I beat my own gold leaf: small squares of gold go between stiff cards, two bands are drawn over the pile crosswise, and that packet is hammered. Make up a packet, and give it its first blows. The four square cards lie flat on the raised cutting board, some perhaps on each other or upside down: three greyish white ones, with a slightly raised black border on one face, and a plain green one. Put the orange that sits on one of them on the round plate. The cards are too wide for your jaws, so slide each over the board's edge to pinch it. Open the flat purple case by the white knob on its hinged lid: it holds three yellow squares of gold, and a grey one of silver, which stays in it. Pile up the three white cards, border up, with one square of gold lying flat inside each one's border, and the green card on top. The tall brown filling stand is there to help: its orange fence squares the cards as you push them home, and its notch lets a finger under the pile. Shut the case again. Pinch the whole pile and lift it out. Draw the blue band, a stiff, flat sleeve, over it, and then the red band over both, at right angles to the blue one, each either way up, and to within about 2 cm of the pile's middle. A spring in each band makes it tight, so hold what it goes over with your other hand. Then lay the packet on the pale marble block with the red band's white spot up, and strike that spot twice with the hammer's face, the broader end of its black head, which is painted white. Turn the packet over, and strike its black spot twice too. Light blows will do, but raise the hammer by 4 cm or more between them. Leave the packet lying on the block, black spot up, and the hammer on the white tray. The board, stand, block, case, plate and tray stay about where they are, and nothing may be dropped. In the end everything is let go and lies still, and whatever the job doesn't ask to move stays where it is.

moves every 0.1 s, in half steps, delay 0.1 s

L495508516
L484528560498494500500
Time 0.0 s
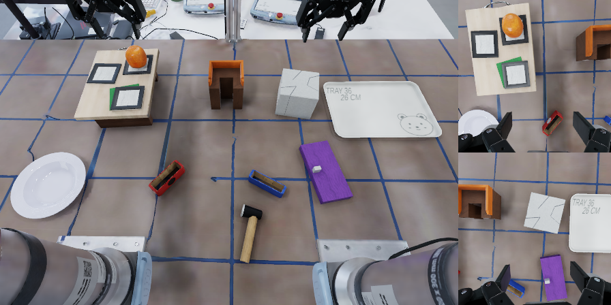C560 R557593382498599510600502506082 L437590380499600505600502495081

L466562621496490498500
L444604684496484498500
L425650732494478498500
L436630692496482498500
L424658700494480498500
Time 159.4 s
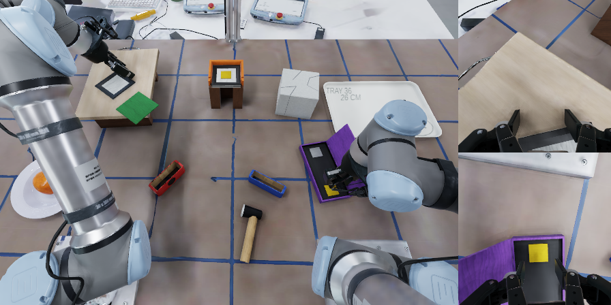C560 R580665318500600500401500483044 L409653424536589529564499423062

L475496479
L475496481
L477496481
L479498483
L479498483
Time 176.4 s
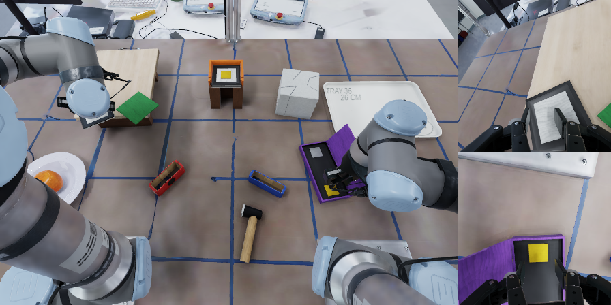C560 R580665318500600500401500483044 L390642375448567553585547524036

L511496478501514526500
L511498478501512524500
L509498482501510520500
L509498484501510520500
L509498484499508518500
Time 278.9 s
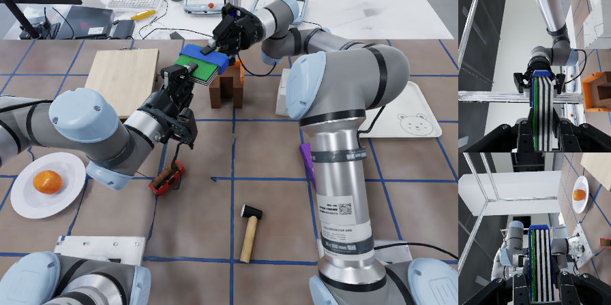C560 R485599377426500433500600500031 L480600367547500588502600498021

L504500510
L504500510
L504500508
L504500508
L504500508
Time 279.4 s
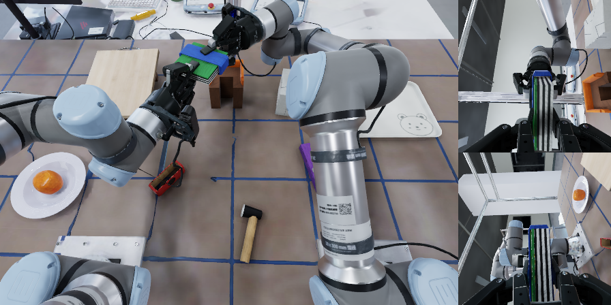C560 R485599377426500433500600500031 L481600369547500588502600498021

L504500508
L502500508
L502500506
L502500506
L502500506
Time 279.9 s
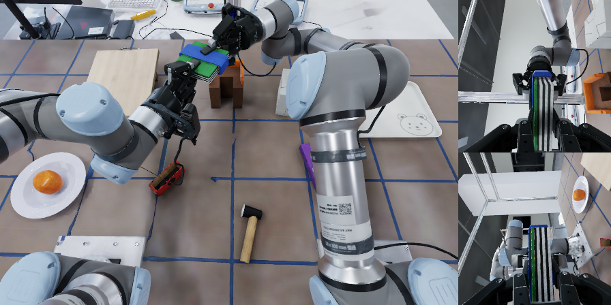C560 R485599377426500433500600500031 L482600370547500588502600498021

L502500508
L502500508
L502500506
L500500504
hold
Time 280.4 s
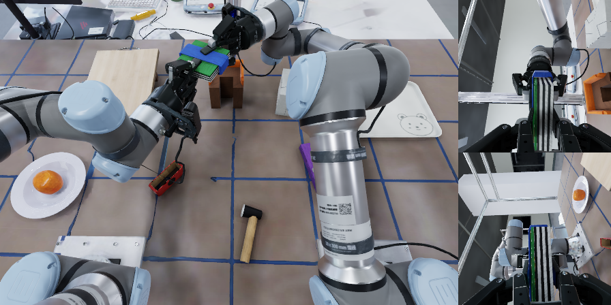C560 R485599377426500433500600500031 L482600371547500588502600498021

hold
hold
R500500500500500500532
R500500500500500500532
R500500500500500500532
R500500500500500500532
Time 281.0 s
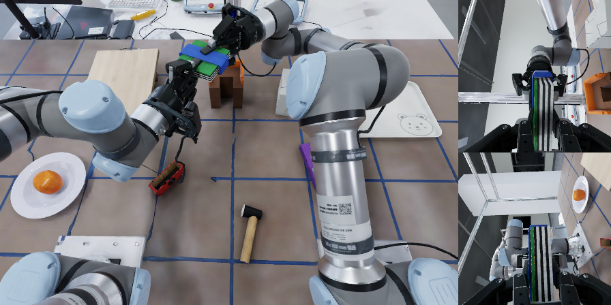C560 R485599377426500433500600500031 L482600371547500588502600498021

R500500500500500500530
R500500500500500500516
hold
hold
hold
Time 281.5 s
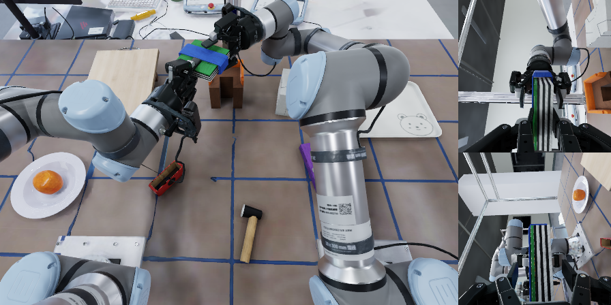C560 R485599377426500433500600500062 L482600371546500589502600498021

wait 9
R521500521
R560500556
R582500573
R574500564
R553500546
R531500527
R516502515
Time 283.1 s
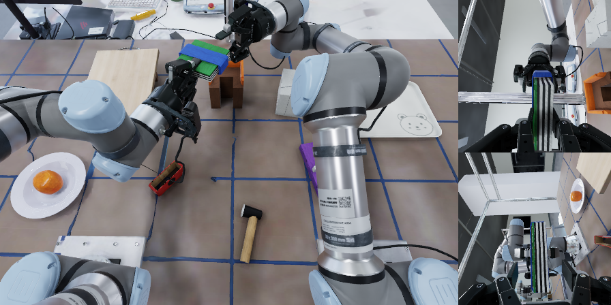C560 R494599385426500433500600500062 L482600371547500589502600498021

R508502506
R504502504
hold
hold
hold
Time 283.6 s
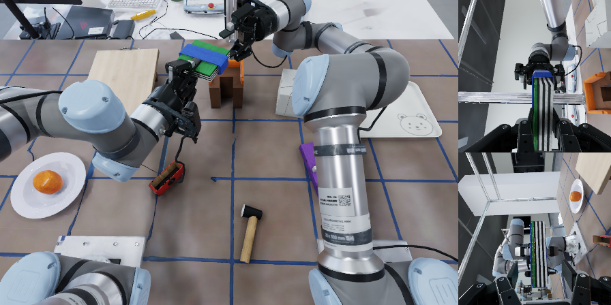C560 R495599386426500433500600500062 L482600371547500589502600498021

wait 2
R498500498500502500500
R494498500500506500500
R490498502500514500500
R486496504500524500500
R484494505502534500500
R482494505502542500500
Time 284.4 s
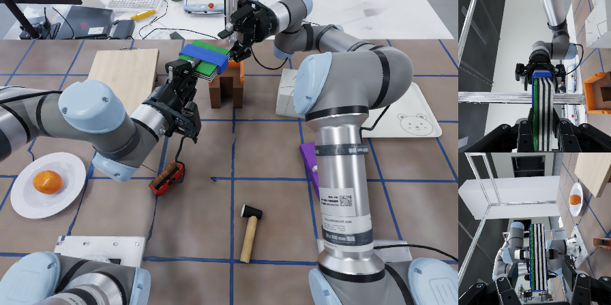C560 R494600386423500437500600500062 L482600371547500589502600498021

R482494503502550500500
R484494499502558500500
R488496496500564500500
R496496488500568500500
R505496480500572500500
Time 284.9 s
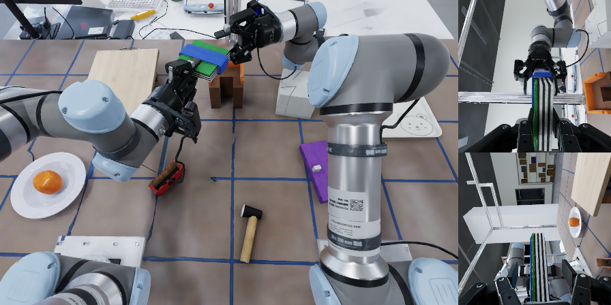C560 R491599387409500459500600500062 L482600371547500589502600498021

R513496470500574500500
R523496461502576500500
R532496453502576500500
R540498443502574500500
R546498435500570500500
